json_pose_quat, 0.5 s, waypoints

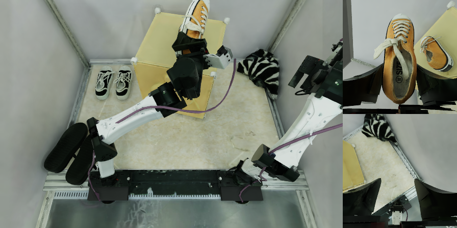R 225 -465 417, 63 -42 -65, -56 -83 0, 85. L 335 -48 522, 97 -15 17, 8 -44 -89, 69. Camera -172 -5 945, 49 2 -87, 0 -100 -2
{"right": {"position": [0.225, -0.465, 0.417], "rotation": [0.122, 0.869, -0.268, 0.399], "gripper": 0.085}, "left": {"position": [0.335, -0.048, 0.522], "rotation": [0.359, -0.515, 0.388, -0.674], "gripper": 0.069}}

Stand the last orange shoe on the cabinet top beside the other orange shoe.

{"right": {"rotation": [0.120, 0.871, -0.265, 0.397], "gripper": 0.086}, "left": {"position": [0.357, 0.028, 0.489], "rotation": [0.422, -0.582, 0.372, -0.587], "gripper": 0.029}}
